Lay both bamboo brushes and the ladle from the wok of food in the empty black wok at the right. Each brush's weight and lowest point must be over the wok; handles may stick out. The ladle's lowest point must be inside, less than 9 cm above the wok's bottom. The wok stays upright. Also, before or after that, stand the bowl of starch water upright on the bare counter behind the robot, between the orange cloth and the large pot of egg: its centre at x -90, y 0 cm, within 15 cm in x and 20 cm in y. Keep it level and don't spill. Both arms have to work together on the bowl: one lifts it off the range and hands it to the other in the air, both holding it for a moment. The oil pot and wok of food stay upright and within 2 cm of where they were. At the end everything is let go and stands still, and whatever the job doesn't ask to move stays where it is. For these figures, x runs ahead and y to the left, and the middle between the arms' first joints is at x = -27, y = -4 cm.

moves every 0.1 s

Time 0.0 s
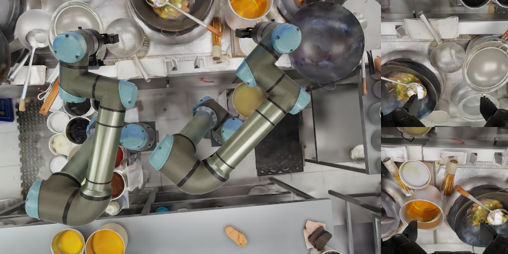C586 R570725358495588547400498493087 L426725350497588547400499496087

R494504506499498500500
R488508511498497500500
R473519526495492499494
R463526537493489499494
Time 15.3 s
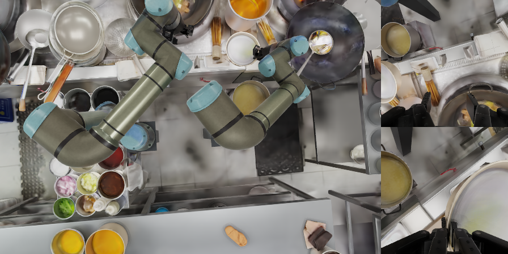C586 R594796354473595516419469549006 L505746363522597511405519525053

R484478494500482499494 L572519513491508497494
R490485496500488499494 L571520513491508497490
R493489498501492500494 L572521512491507497495
R498495500500496500494 L568530510492506497491
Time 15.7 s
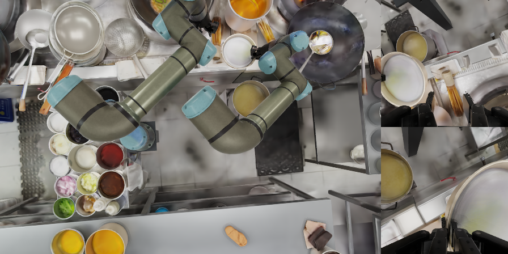C586 R590791353471595512412469536006 L531754368526596498409526531043

R499497500 L564537507492506498495
L550547503494504499494
L540549500496503499500
L523540498
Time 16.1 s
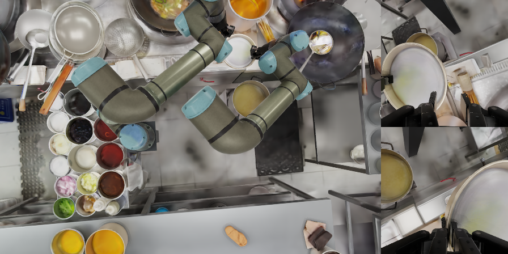C586 R590791353471595511412469536006 L549770369528596490411530534037

L513529497
L504514498
L502507499
hold
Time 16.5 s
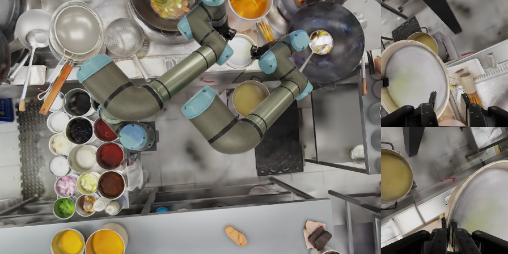C586 R590791353471595511412469535006 L551775368528595489411530534037

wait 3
L501505499
L503510498
L505519496
L506524495
L506528494
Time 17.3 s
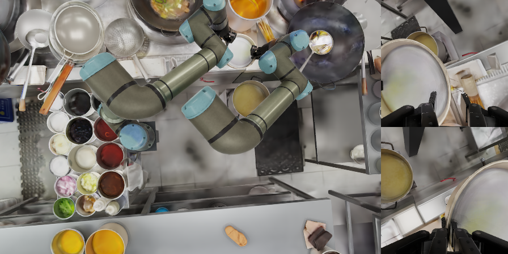C586 R590791353471595511412469535006 L553782367528595489411530534037

L507527494
L505523495
L504517496
L502509498500500501462
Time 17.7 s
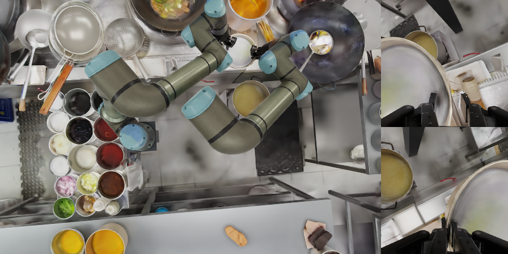C586 R590791353471595511412469535006 L555789365528595489411530534036

L501504499500500501462
L500501500500500500464
L500500500500500500479
L499500501500500500493
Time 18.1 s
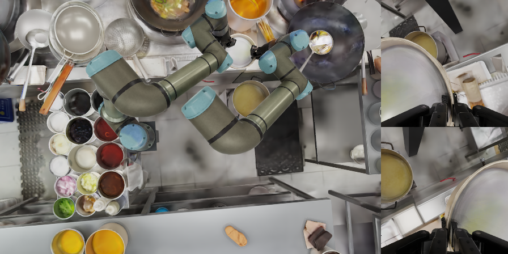C586 R590791353471595511412469535006 L555790365527596489411529534007

L499500501500500500493
L499500501500500500493
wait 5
R500500500500500500526
R500500500500500500526
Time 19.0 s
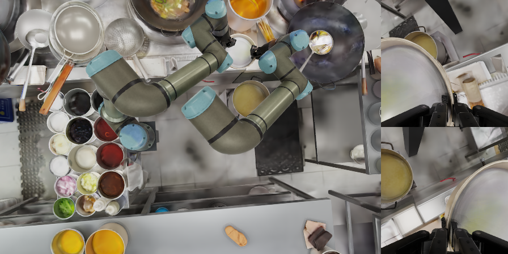C586 R590791353471595511412469535006 L555790365527596489411529534007

R500500500500500500526
R500501500500500500514 L501499500500500499495
R502494499 L501498500500500499495
R505486498 L501499500500500499495
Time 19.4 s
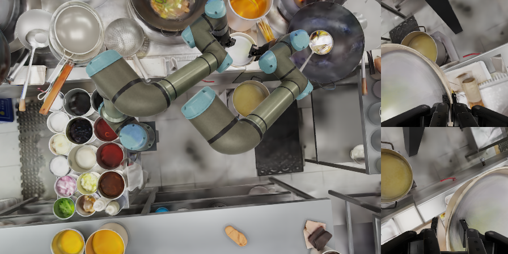C586 R590790353471595512412469535032 L555790365528595489411530534005

R510468497 L496498500501499500495
R513455497 L492498500501498500495
R506458513499498498500 L481496500500496500495
R496470529499497497500 L474495500500495500495
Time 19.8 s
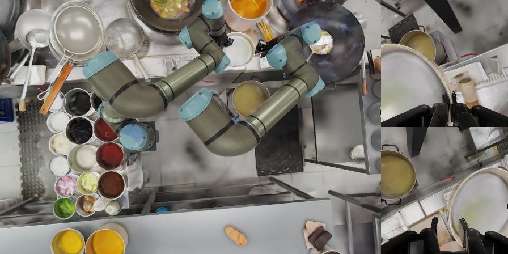C586 R593775355473596511411471534032 L551790365528596490410529532005

R482488551498494495500 L460492499500492500495
R476496561498493494500 L452492499500490500495
R470505567498492493500 L439489500500488499495
R469507567498492493500 L433488500500487499495
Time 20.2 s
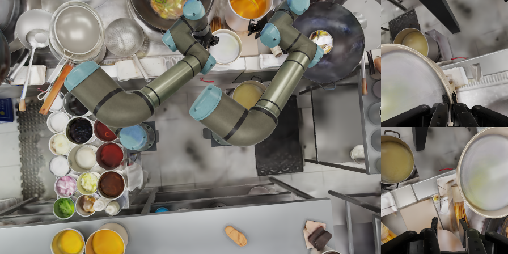C586 R585774377479598506406478527032 L532787365529596494407530520005

R465520559498492492512 L426487500500486500495
R461530553498491491512 L425487500500485500495
R458546535498491491527 L424487499500485500495
R457553525498491491517 L424487499500485500495
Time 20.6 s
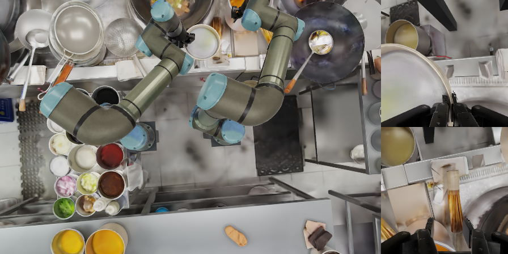C586 R571786395490599502402490516051 L505782365530595499405530502005

R460562512498492492529 L424487499500485500495
R462565509499493493516 L424488499500485500495
R471570506499494495521 L424488499500485500495
R476572505499495496508 L425488499500486500495
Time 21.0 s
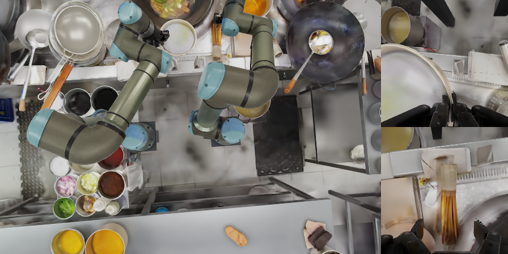C586 R558809399498600501400498507077 L477777365529596505406530484005

R487570502499497497509 L426488499500486500495
R492565500 L427488498500486500495
R498548499 L434489498500487500495
R498533498 L442489500500489500495
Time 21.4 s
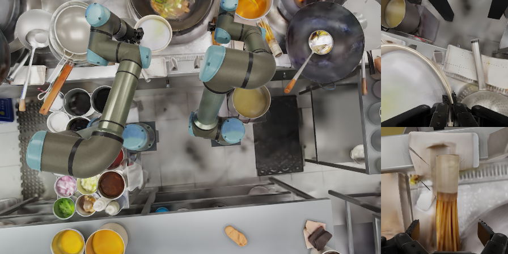C586 R556829400500600500400500506082 L453774365528596509410529469005

R499514498 L455491501500491500495
R499507498 L463493501500493500495
L476496500500495500495
L484497500501497500495
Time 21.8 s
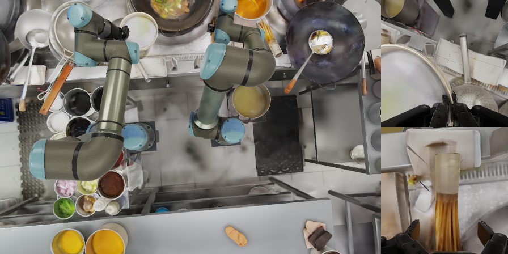C586 R555833399500600500400500506082 L438771365526596512413529460005

L494498500
L498498501
hold
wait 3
R500507500
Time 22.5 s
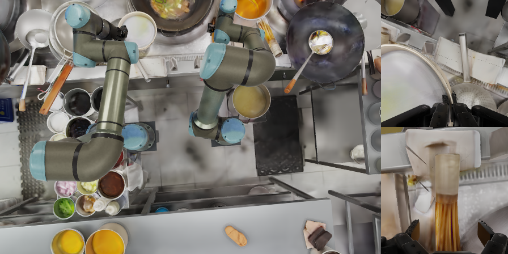C586 R555833399500600500400500506082 L437771365526596513413529460005

R500514499
R500529498
R500539497
R500543498
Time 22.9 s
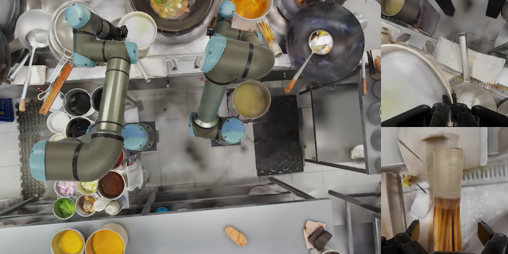C586 R555844398500600500400500506082 L437771365526596513413529460005

R501539498
R501530499
R501523499
R501512501500500500460
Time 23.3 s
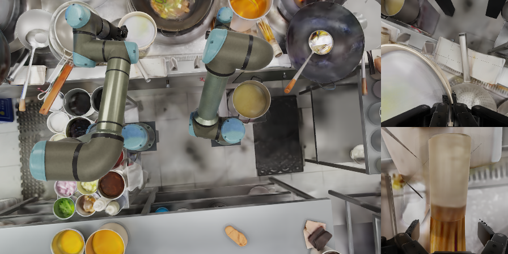C586 R555854398500600500400500505082 L437771365526596513413529460005

R501505501500500500460
R501500501500500500460
R501499501500500500460
R501499501500500500460
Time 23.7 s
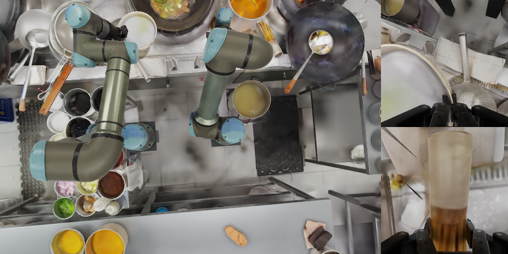C586 R555855398500600500400500505047 L437771365526596513413529460005

R501499501500500500460
R501499501500500500460
R500499501500500500460
R500500500
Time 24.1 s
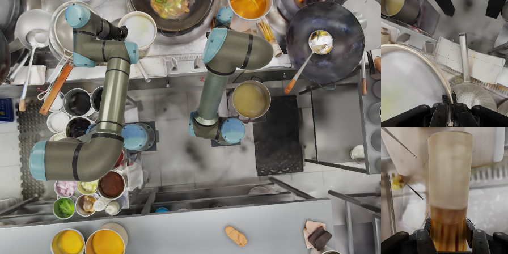C586 R555855398500600500400500505047 L437771365526596513413529460005

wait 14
R497493497 L495500499500499500495
R494486493 L491499497500498499495
R488469483 L479499494499495500495
R486458476 L472498490499493500495
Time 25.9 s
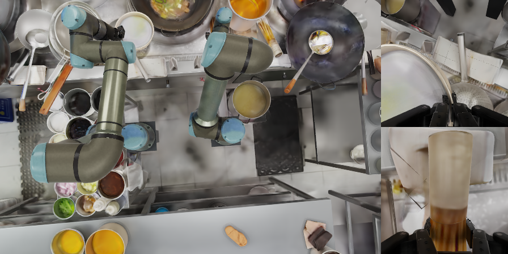C586 R554851396500600500400500506047 L434770365527595513415530457005

R494445465501502500490 L457498486500490500495
R504442459501504500490 L449496483500488500495
R513439453502506500490 L437498476500485500495
R516439453502506500490 L431497472499483500495
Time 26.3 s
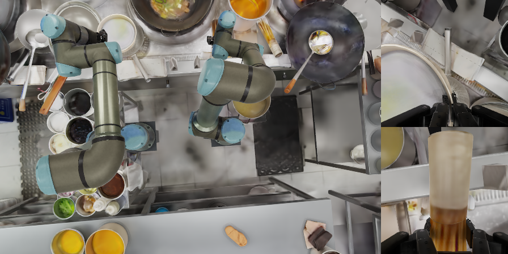C586 R554827379500600501401500511047 L413769358524596518423530443005

R521439453502507500490 L427497467500481500495
R524439455501507500490 L428498464499481499495
R534442461502508500490 L431498459500481500495
R543444466502509500490 L433498456500481500495
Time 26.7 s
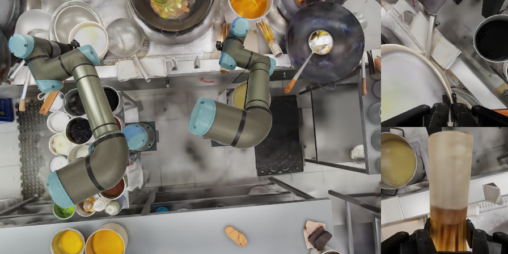C586 R564805363501600504402500520047 L387768345519595523440530426005

R558454479503510500490 L438499450500481500495
R565460488502511500490 L439501446500482500495
R574472502503511499490 L443500443500482500495
R576478509502510499490 L446500441500482500495
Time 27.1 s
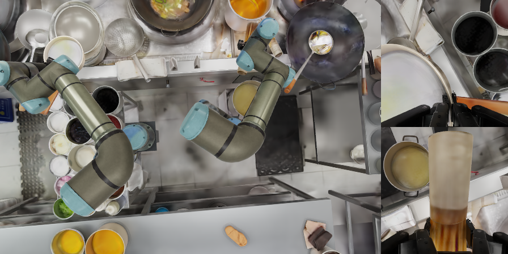C586 R588791359502600507406500533047 L364768325513595527458530414005

R579487513502510499490 L450500437500481499495
R579489513502509499490 L452501435500481499495
R579494511502509499490 L456501432500481500495
R580495511502508499490 L460501431500482500495
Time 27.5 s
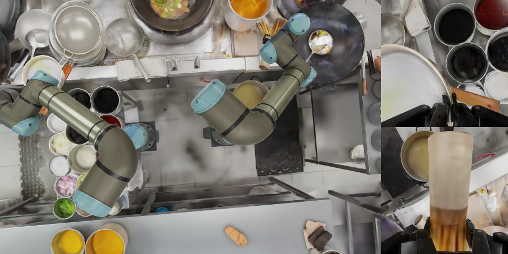C586 R617788363504600509410500544047 L347768302507595529480530407005

R581498509502508500490 L464501428500482500495
R581499508502508499490 L467502427500481500495
R581502506502507499490 L473504424500481500495
R580503506502507499490 L477505423500481500495
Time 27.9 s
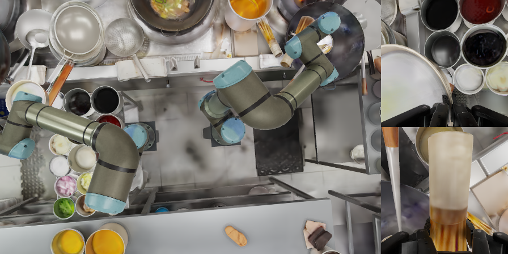C586 R646788366506599511415500553047 L335769275500595530503530405005

R581504505502507499490 L482506421500482500495
R581505505501507499490 L485506421500481500495
R580508504501506499490 L491508421500481500495
R580510504501506500490 L495508421500481500495
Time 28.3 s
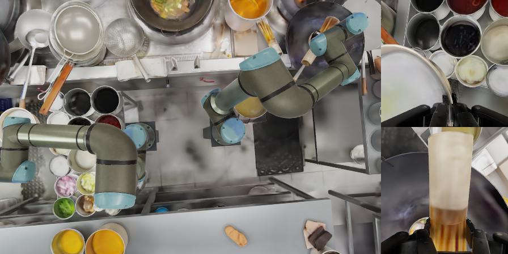C586 R676790367509599512420500560047 L329771246492595529526530408005

R575523503501506500490 L501509420500482500495
R571534502501506499490 L505509420500482500495
R553555499501505499490 L511510421500481500495
R540566496501504499490 L515510422500481499495
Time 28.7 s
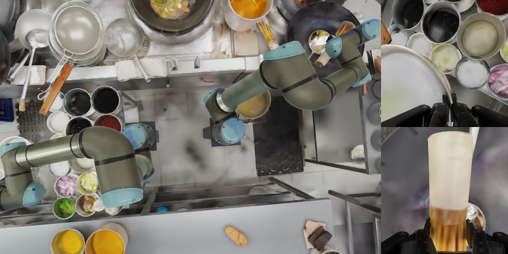C586 R698801368511599512424500565047 L331774220486595527544530416005

R522566496 L521510423500481499495
R514558497500502500490 L524511423500482500495
R505540499 L530511426500482500495
R502529499 L534511428500481500495
